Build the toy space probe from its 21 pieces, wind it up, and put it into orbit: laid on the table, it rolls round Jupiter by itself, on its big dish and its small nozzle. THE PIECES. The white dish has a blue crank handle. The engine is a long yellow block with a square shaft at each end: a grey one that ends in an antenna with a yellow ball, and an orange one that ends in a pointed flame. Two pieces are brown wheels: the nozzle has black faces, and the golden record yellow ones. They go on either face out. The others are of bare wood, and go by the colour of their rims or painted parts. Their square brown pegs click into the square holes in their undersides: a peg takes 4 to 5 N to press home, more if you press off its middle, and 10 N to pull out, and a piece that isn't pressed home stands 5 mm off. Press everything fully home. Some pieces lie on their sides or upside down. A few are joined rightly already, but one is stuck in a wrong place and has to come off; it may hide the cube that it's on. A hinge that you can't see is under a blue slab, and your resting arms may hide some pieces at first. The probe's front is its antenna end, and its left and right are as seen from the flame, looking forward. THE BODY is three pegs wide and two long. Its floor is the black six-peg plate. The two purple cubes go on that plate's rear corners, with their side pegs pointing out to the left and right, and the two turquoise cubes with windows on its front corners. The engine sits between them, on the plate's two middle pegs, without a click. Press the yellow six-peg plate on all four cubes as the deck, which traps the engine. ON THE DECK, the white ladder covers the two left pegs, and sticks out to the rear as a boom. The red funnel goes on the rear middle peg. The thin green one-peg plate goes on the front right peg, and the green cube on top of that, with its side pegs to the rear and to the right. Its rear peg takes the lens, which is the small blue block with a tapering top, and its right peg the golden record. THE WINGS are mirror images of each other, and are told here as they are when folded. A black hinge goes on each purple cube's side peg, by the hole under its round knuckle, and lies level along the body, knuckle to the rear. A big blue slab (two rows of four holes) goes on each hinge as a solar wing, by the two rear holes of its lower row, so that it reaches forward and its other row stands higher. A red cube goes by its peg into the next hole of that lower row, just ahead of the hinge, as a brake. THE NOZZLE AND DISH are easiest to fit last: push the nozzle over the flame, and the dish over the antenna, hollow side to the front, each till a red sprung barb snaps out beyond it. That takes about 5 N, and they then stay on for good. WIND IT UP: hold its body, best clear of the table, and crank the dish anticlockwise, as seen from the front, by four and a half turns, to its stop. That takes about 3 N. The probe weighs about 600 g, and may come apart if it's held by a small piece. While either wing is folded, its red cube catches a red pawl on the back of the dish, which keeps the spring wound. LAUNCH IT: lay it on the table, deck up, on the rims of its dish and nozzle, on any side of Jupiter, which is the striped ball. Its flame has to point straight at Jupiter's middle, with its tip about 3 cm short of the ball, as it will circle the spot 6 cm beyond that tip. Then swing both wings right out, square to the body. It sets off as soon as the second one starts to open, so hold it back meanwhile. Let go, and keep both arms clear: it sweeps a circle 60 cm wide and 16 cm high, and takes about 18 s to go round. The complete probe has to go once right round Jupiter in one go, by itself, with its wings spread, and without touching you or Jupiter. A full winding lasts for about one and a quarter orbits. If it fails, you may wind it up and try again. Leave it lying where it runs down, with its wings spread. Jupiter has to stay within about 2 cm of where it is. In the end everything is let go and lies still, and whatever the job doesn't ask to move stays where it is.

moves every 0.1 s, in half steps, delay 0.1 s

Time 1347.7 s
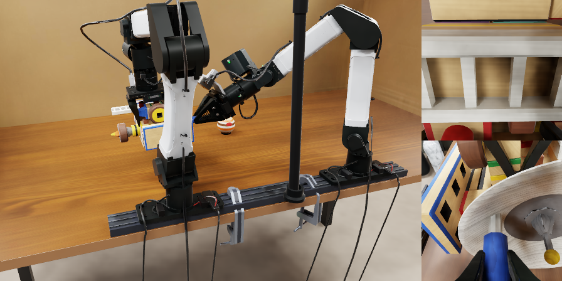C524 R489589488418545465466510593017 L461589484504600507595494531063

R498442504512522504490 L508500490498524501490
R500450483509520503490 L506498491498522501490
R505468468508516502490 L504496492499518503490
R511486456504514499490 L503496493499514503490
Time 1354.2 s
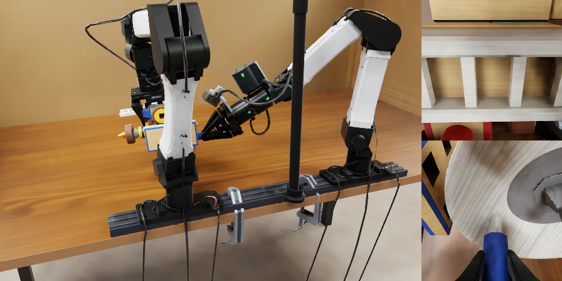C524 R494597479416552485484502599017 L465589480510599502598490516063

R499502496500498500490 L488502501498498508490
R495488496499498503490 L487502499497498507490
R492476498500498507490 L487504499497498507490
R488464501500498507490 L489504498497498507490
R487452502501496509490 L489502498497498507490
R488446503500496510490 L489502498497498507490
R489442505501498512490 L490504500497498507490
R500446507501498512524 L490504500497498507490
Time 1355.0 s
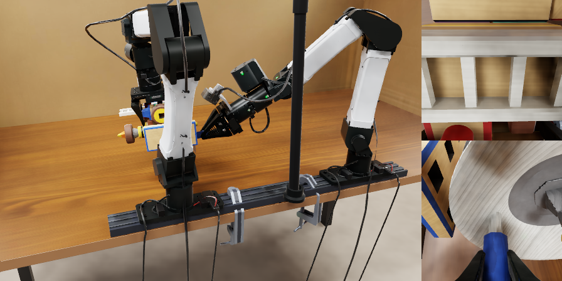C524 R494596478416552485484502599017 L464589480510600502598490516063

R510450510502498511524 L490504500497498507490
R521454513501498509519 L489504498497498507490
R526458516502500511500 L488506496497496507490
R529468521502502511500 L488506496497496507490
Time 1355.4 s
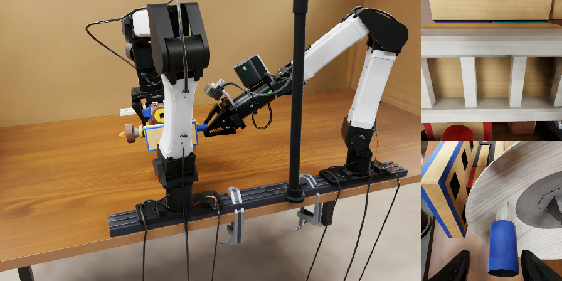C524 R496593477416552483481503598040 L465588481510599503598490515063

R521480520502502506500 L488506496496496508490
R518484519 L485506496496496508490
R517484518503502505500 L485506496496496508490
R521482520503504505500 L485506496496496508490
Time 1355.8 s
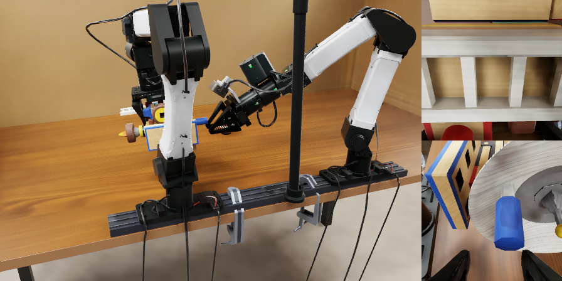C524 R499591478416550482481503598040 L465588481510599503598489515063

R522482519503504505500 L485506496496496508490
R517482518502504506500 L485506496496496508490
R514482517502504506500 L485506496496496508490
R514484517502504506500 L488506496495498506490
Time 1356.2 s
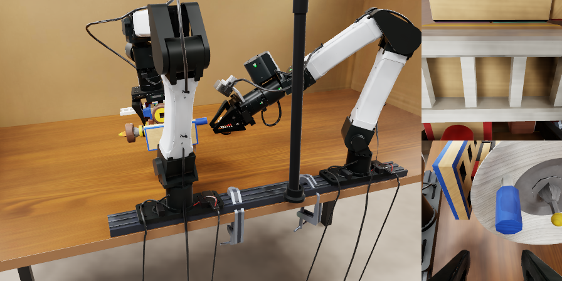C524 R502590478415550482481503598040 L465588481510599503598490515063

R511484519503504505500 L491506497496498505490
R507484517503502505500 L493506497
R504484517503502505500 L493506497
R504482517502504506500 L493506497
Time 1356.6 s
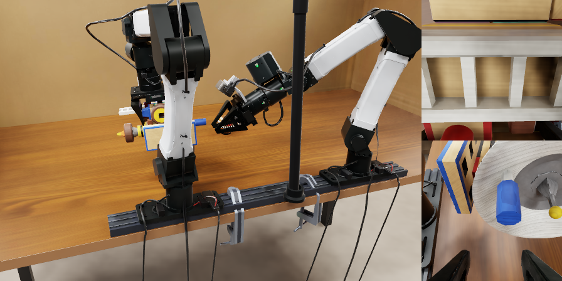C524 R503591479415550482481503598040 L464588480508600503598491516063

R504484517502504506500 L493506497
R504484517502504506500 L493506497
R504484517502504506500 L493506497
R501482516502504506500 L495506496
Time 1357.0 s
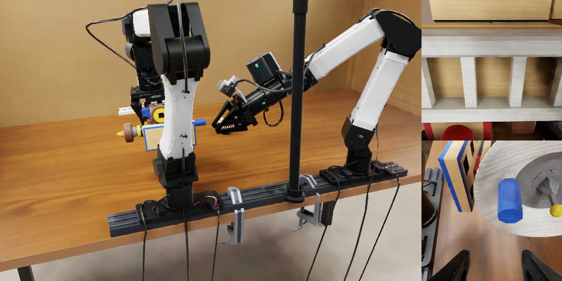C524 R503591478416551482481503598040 L464588481508600503598492516063

R501480516502504506500 L498506497
R501484512 L498506497
R501486512 L501506497
R501486512 L501506497
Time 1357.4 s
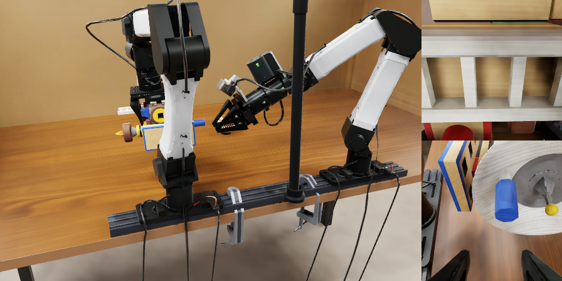C524 R503590479415550483482502598040 L463588481507600503598493516063

R500486510 L501506497
R500486510 L501506497
R500486510 L501506497
R500486510 L501506497
R501486509 L501506497
R500486510 L501506497
R500488507 L501506497
R500492507 L502504496
R500492507 L502504496
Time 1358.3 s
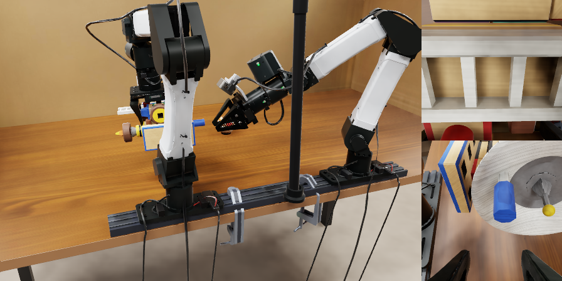C524 R503590480415549483482502598040 L463588481506600503598493516063

R500492507 L502504496
R500492507 L501504497
R500492507 L502504496
R501492504 L502504496
R499494503 L501504497
L501504497
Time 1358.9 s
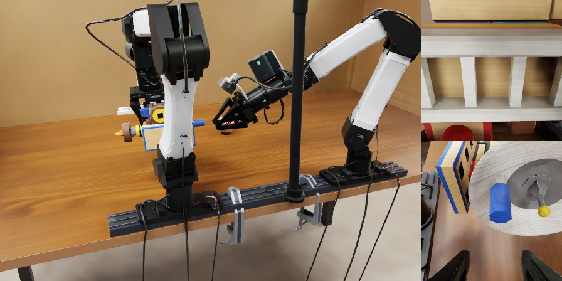C524 R503589480414549484482502598040 L463588481506600503598493516063

L501504497
L502504496
L499498496497498499490
L498492494498496501490
L496474491502488503490
L490456490506484508490
R501496504502502499510 L487430487512474514490
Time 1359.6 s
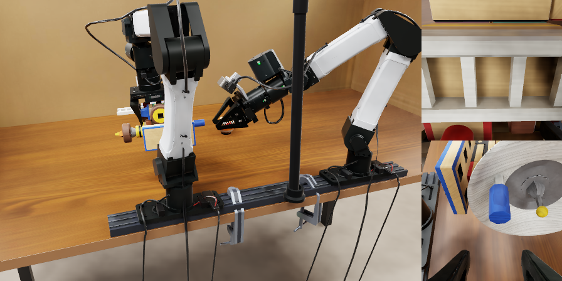C524 R503589481414549484482502598040 L463588479507600501598493519063

R500494510504502499510 L480408492521468520490
R502490528512506497505 L476398497526462524490
R502482542520510494500 L474400498527458522490
R501466562532514493500 L475410505528454520490
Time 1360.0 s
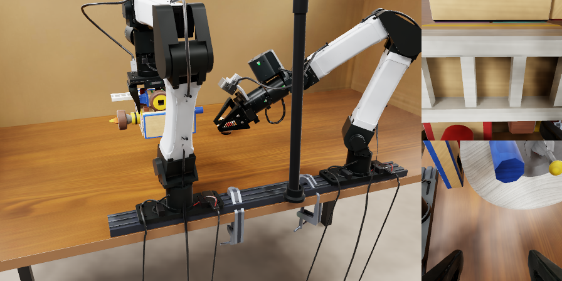C524 R505590482416552485483501599050 L462577478499600508595499532063

R501448579540516495500 L475416510528454517490
R506444590548514492500 L476420519529452514490
R511444594551512487500 L479422522530452511490
R514444592553506481500 L482428527530450509490
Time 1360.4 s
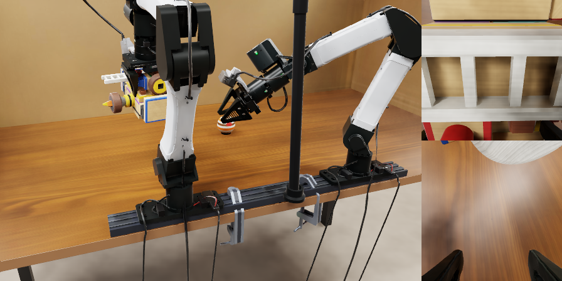C524 R507587491420559496487489599050 L460567479491598517587499549063

R515442589551502480500 L486434533528450505490
R514442585550494478500 L490444543523450499490
R513452580547490473500 L490450550521448495490
R513460573544484468500 L497462556519448492490
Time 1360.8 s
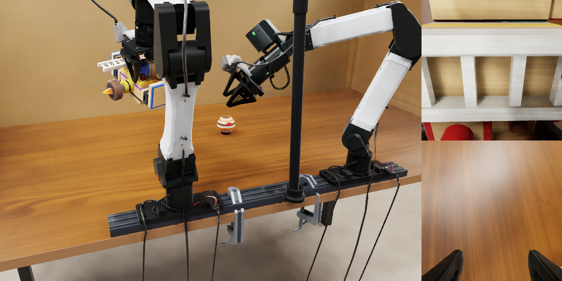C524 R512578505429569512484467593050 L459558486485595527572492569063

R513462569541478467500 L502470559517448489490
R512462564538472467500 L509488566510450486490
R512462560534468468500 L513504573504452485490
R506468552527466469500 L519522567495458486490
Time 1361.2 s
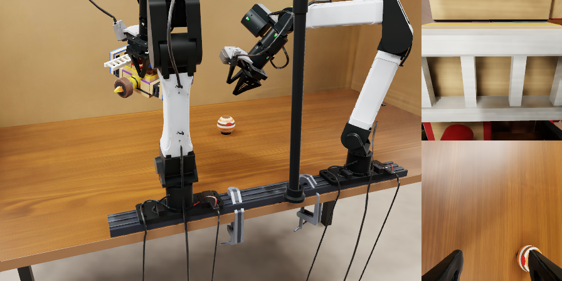C524 R515573513440578517470458586050 L460557494487596526556485582063

R503474547522466473500 L523532562492464488490
R498482536518470480500 L519524550494470492490
R496488529514470481500 L520528544496478493490
R495490525508468483500 L523534545494484495490
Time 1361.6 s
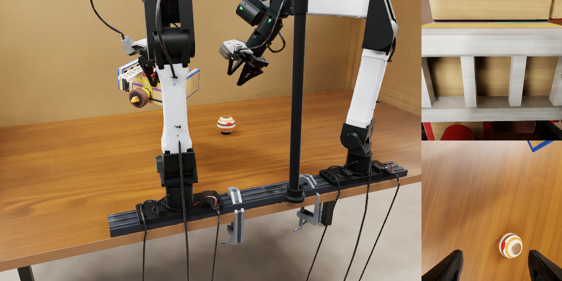C524 R517569520449585516451457575050 L465566503493599513540491591063

R491492523506468484500 L526542542491488494490
R483496521501464487500 L530554537486492493490
R475500517497460488500 L530560533484496491490
R473504514494464492500 L526554524486498493490
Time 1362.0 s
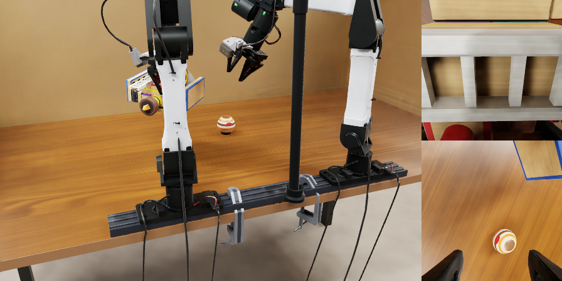C524 R518567524457590509435462565050 L470575511497600505533496594063

R457514508489462498500 L526554516487500495490
R443520502483458504500 L525552515488500496490
R430530497478460507500 L518540509491502497490
R431538491477466509500 L512526504493502497490
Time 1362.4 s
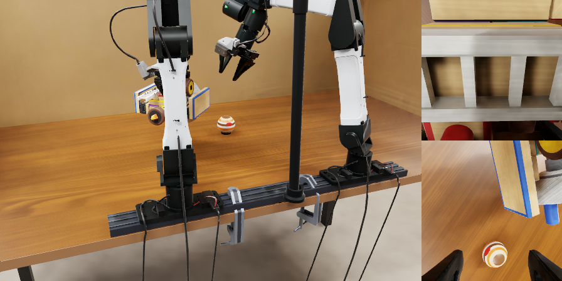C524 R511569527458590497423466554050 L474584515501600498533502594063

R441532487478474510500 L506514498
R451526485481480511500 L504506499
R459522487485486510500 L503504498
R463522489487490509500 L504502495
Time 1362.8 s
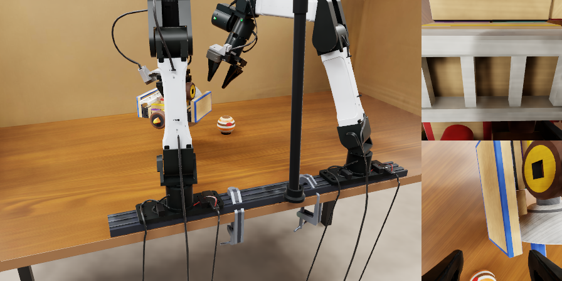C524 R504574526455588483418468547050 L475587515503600496534502594063

R469522490489492505500 L504504495
R473526489489492502500 L504502495
R477528491491494501500 L502502496
R479528490491494501500 L502502496
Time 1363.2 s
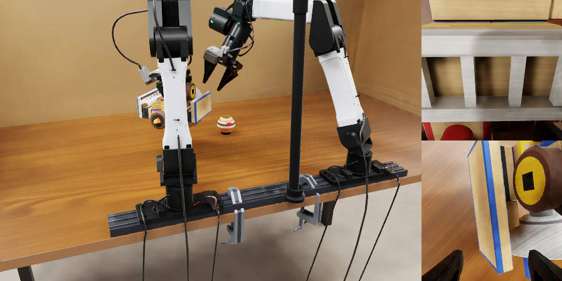C524 R500575525452585479418466546050 L475587515503600496534503594063

R482532488490496500500 L502502496
R487534487491496497500 L502502496
R491536487491496494500 L502500496
R492534488492496496500 L502502496
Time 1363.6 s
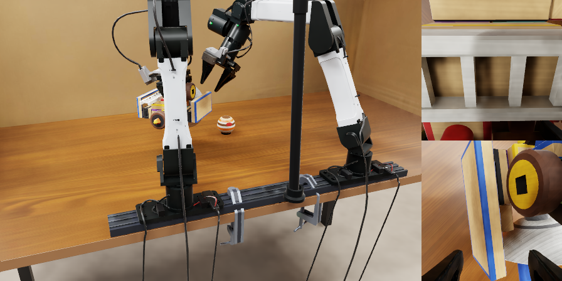C524 R499576525450584478419464545050 L475587515503600496534503594063

R492532488492498496500
R495528489492498496500
R495524489494498495500
R493522490494498495500
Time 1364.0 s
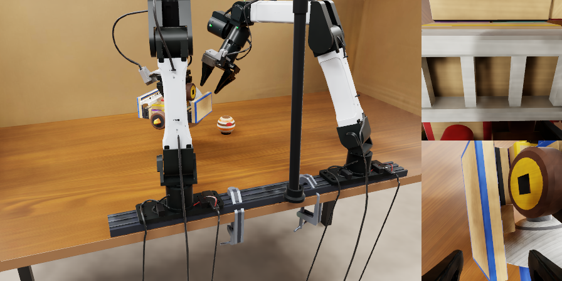C524 R498577525451584477418464545050 L475587515503600496534503594063

R493520490494498495500
R494520492494498495500
R493520490494498495500
R493520490494498495500
R494520492494498495500
R494520492494498495500
R494520492494498495500
R493520490494498495500
R493520490494498495500
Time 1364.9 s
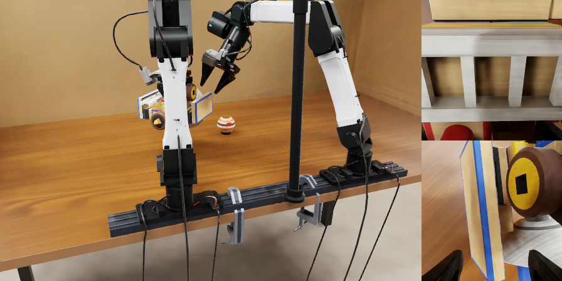C524 R498578525451584477418465545050 L475588515502600495534504594063

R494516495
R494510492
R494508492
R494508492
R494508492
R494508492
R494508492
R494510492
R496508493
R494510492
R496510493
R492514488493498497500
R490518485492496496500
R493518486492496496500
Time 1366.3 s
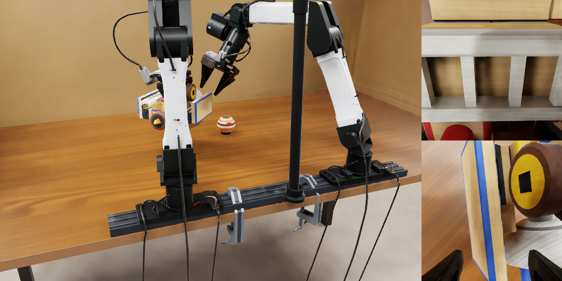C524 R498579525451584476418466546050 L475588515502600495534504594063

R491514487493496497500
R494502492497498499500
R497496495500500500500
R497498495
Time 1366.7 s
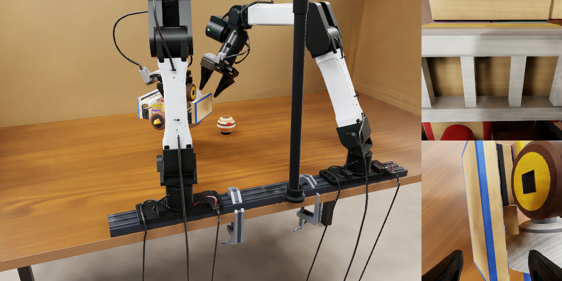C524 R498580525452584475418467546050 L475587515502600495534504594063

R498498494
R498498494
R498498494
R498498494
R498498494
R498498494
R497498495
R497498495
R497498495
R497498495
R497498495
R497498495
R497500495
R496500493
R497506492
R496510491499502496500
R497520488501502494500
R495528486501504494500
R499534488500504493500
R503528491500506493500
R510520490501508494500
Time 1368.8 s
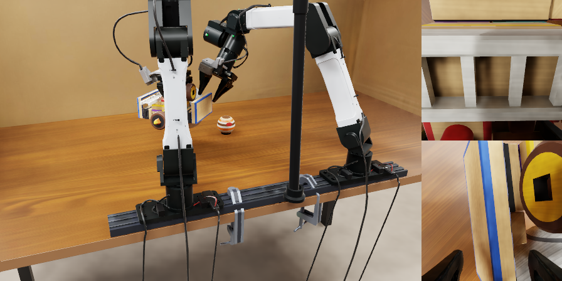C524 R497584524453585474417469546050 L475587515502600495534504594063

R515516487502512496500
R524504479504520495500
R528490474505528497500
R536488464502538496500
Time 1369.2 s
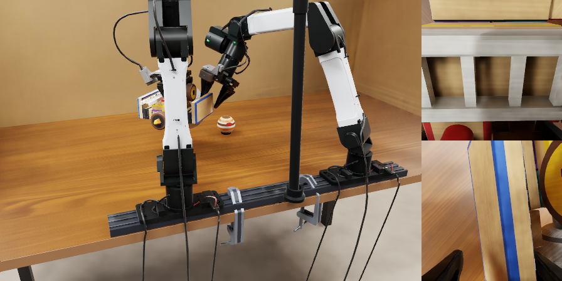C524 R499588522453585477420470551050 L475587515502600495534504594063

R538492460499546496500
R538494457497552492500
R536496456497556492500
R530498458497558492500
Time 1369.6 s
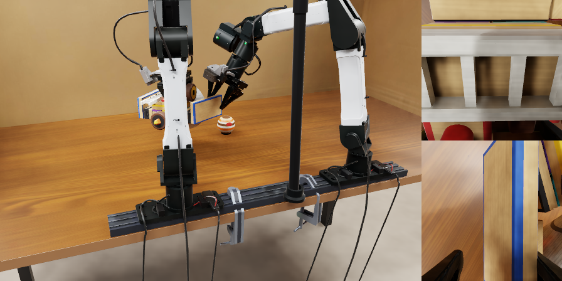C524 R504587516451586488431469565050 L476587515502600495534504594063

R528498456497560492500
R521500457498560494500
R518500456498562494500
R515500458498562497500
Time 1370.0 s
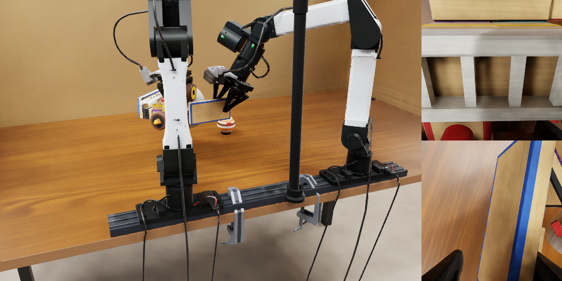C524 R507586507452588500448471581050 L475587515502600495534504594063

R511500459498564497500
R507500464501562497500
R503498469501560497500
R506500481501548497500
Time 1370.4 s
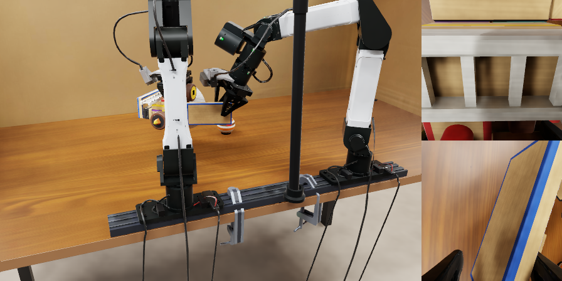C524 R507586500455588511467472590050 L475587515502600495534504594063

R502496489502542499500
R496492491503536501500
R492492488504532502500
R492494491504526502500
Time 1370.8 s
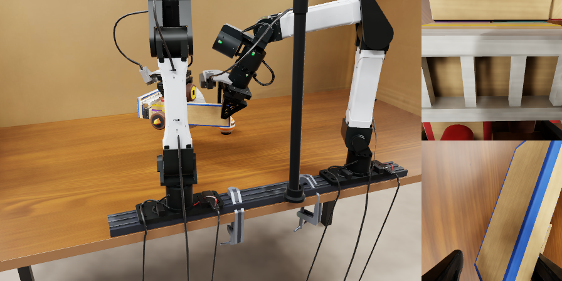C524 R508586495460590519486473595050 L475587515502600495534504594063

R490496492504524502500
R490496492503524501500
R489494491503522501500
R491494494503518501500
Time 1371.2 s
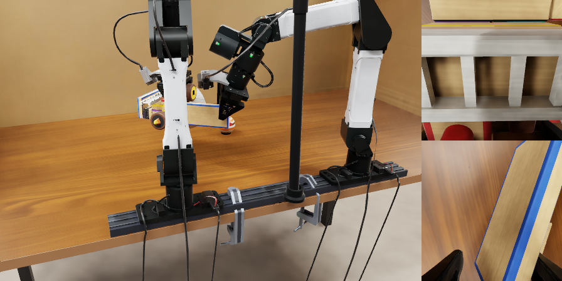C524 R507586493462590523495473596050 L475587515502600495534504594063

R492496496504514502500
R492496498504510502500
R493496500504508502500
R493496500504506502500
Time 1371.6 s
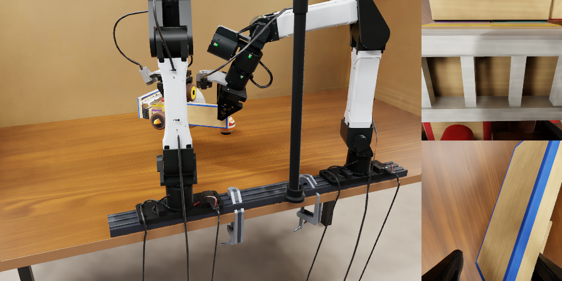C524 R506585492463590525500473596050 L475587515502600495534504594063

R494496502
R494496502
R494498502
R494496502
R494496502
R494496502
R494496502
R494496502
R494498502
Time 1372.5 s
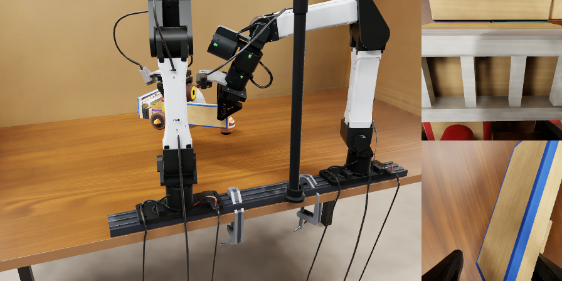C524 R506585492463590525501474596050 L475587515502600495534504594063

R494498502
R496498501
R496496501
R496496501
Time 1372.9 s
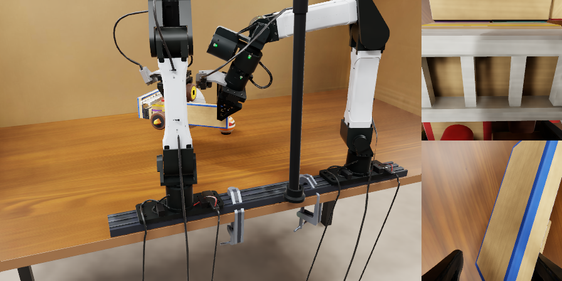C524 R506585492463589526502472596050 L475587515502600495534504594063

R497496502
R496496505
R497492507
R498486508
R500474510
R500466514503500501500
R498458516
R499456513
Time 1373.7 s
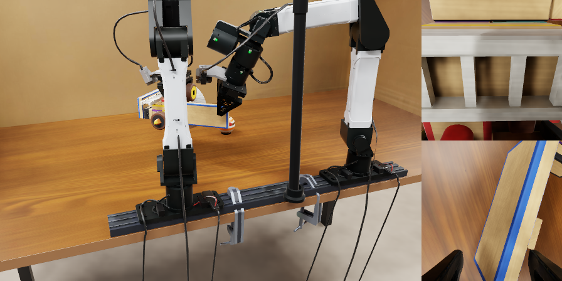C524 R506581492463589527502472596050 L476587515502600495534504594063

R500462514
R498468516
R498480516
R498488516
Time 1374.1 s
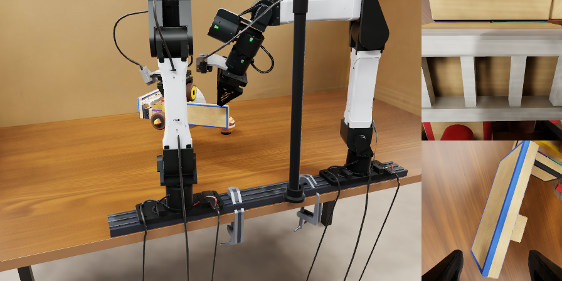C524 R506575492462589527502472596050 L476587515502600495534504594063

R500494514
R502498513
R502498513
R502500513
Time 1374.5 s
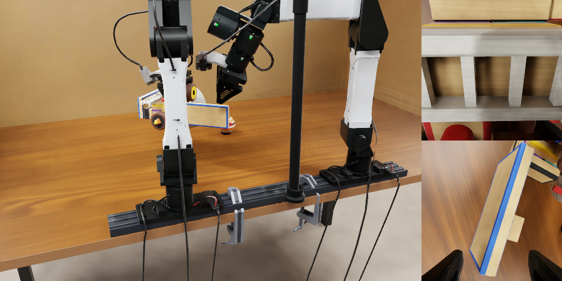C524 R506574492462589527502472596050 L476587515502600495534504594063

R502500513
R502500513
R502500513
R502500513
R500500510
R500500507
hold
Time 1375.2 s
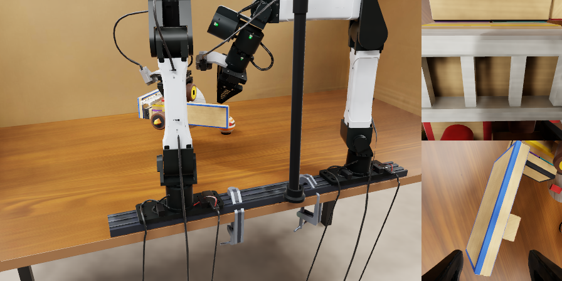C524 R506574493463589527502472596050 L476587515502600495534504594063

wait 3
L498498504503500501490
L496498508504498499490
L489496522512498497490
L483494531518498495490
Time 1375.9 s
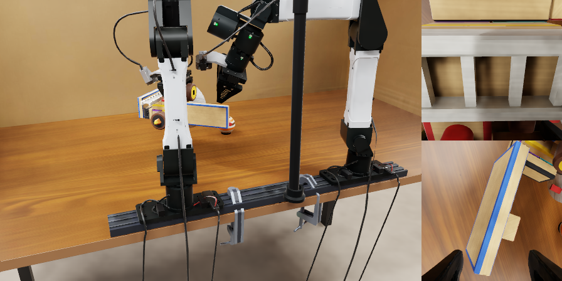C524 R506574494463589527502471596050 L475587516502600497534502594063

L471490546529500493490
L464484551535504491490
L461478553539512490490
L465478548538520491490
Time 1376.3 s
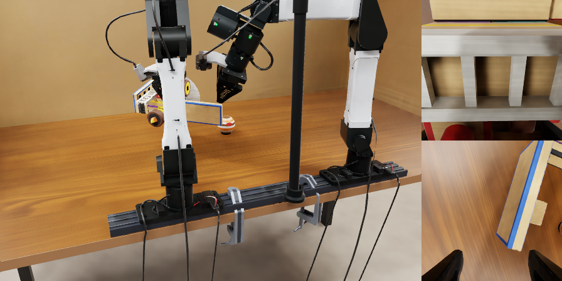C524 R506574494463589527502471596050 L470586525503599515532485594063

L469480543534528496490
L477482540533534499490
L483482536529542504490
L486482533529546507490
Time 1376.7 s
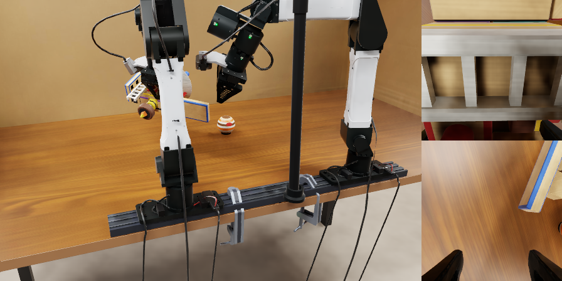C524 R506574494463589527502471596050 L462582534505594534540467586063

L493482529527550511490
L496482529523552513490
L502486525520554515490
L504486527521554517490
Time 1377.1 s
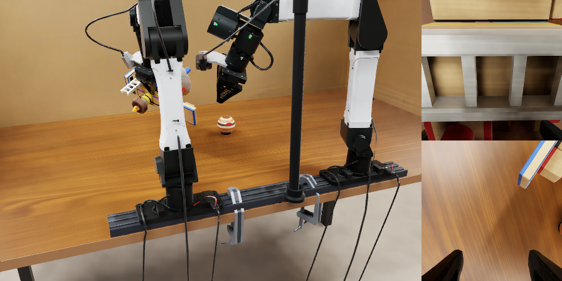C524 R506574494463589527502471596050 L459580539506590543559462572063

L504486531522556519490
L507490529518556519490
L511494527515556519490
L511496531515556519490
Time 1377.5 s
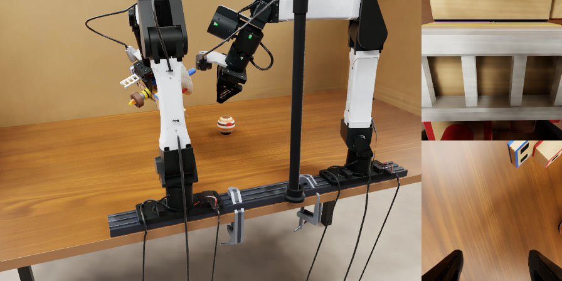C524 R506574494463589527502471596050 L459579541508588547577465553063

R500498500 L514496534516556520490
R501496502498504501500 L516498538516556520490
R503490505493510504500 L519502538513558520490
R504488507490516507500 L523504538513558520490
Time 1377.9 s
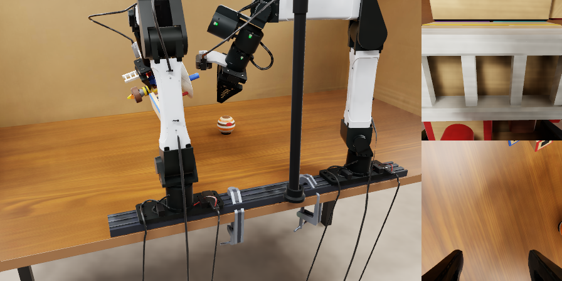C524 R506573494463589527503472596050 L459579543509587549591473532063

R508484509483526511500 L528504537513560520490
R512482507477534516500 L533502538513560520490
R513482505474538518500 L538502537512558518490
R514482500474536518500 L536502536510554515490
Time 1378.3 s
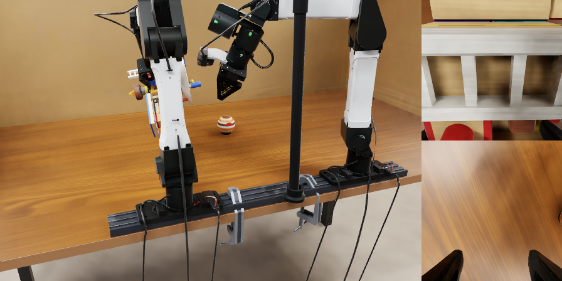C524 R507573498464589528516476596050 L460581544510587548598484509063

R514480495475530517500 L534500532510546510490
R515482494477528516500 L532500529508544509490
R515486494477528516500 L534502525507542507490
R517488496477530516500 L537504526507544507490
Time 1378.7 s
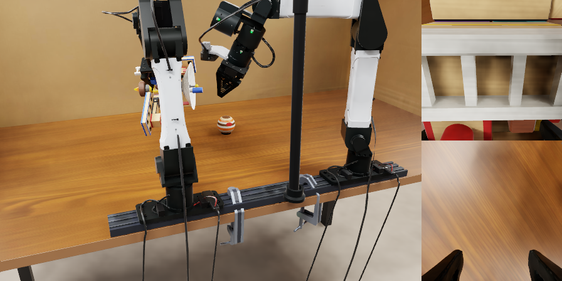C524 R509572499464589526532486594050 L462581546511588547599493490063

R517490493481522511500 L534504525506536505490
R515494490486514507500 L529502524506526501490
R511498488489506505500 L523498523505518497490
R510498486492504506500 L519498521505514494490
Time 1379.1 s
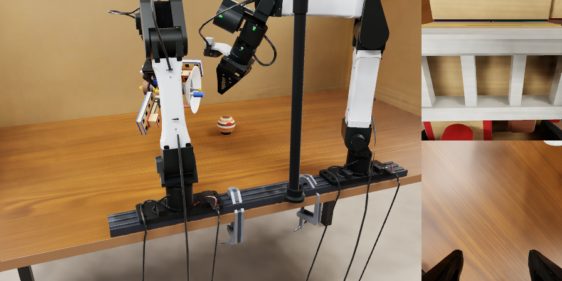C524 R509571500463589525542492590050 L464582547512588545598498478063

R511498488493502504500 L519498521505512494490
R511498488493502504500 L519498521505510494490
R511498488493502504500 L519498521505510494490
R511498488493500504500 L519498521504510492490
